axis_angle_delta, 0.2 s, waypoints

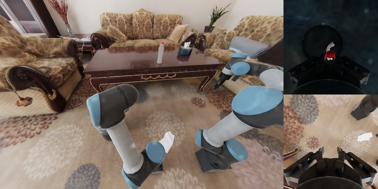R 460 -360 472, 0 -1 -100, -58 82 -1, 51. L 287 630 83, -17 -13 -98, -57 -79 21, 27. Camera -164 346 972, 74 -3 -68, -3 -100 1

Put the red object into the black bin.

right position: 0.0 -0.1 -0.1; rotation: 0.92 0.30 -0.23 0.4; gripper: 5.1
left position: -0.2 0.0 -0.3; rotation: 1.00 -0.01 -0.07 0.5; gripper: 0.0
